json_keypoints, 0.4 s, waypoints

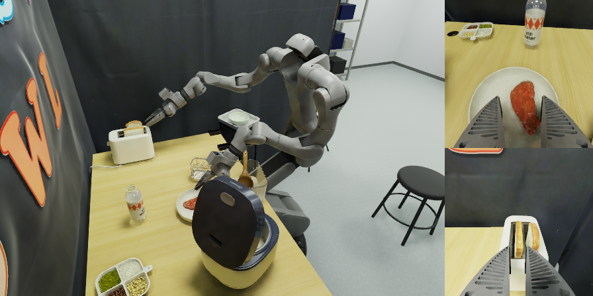R 654 -368 215, 85 0 -52, -1 -100 0, 30. L 499 118 69, 68 11 -73, 16 -99 0, 82. Camera 722 1017 953, -28 -78 -56, -94 34 0
{"right": {"points": [552.0, -367.1, 277.7, 654.3, -342.6, 214.7, 654.1, -392.7, 214.7]}, "left": {"points": [417.9, 105.3, 156.7, 507.0, 67.9, 69.2, 491.0, 168.5, 69.2]}}

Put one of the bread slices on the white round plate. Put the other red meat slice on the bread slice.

{"right": {"points": [552.0, -367.7, 276.6, 654.3, -343.8, 213.6, 654.0, -393.4, 213.7]}, "left": {"points": [426.9, 98.8, 140.6, 518.2, 65.3, 53.5, 497.2, 165.9, 53.4]}}
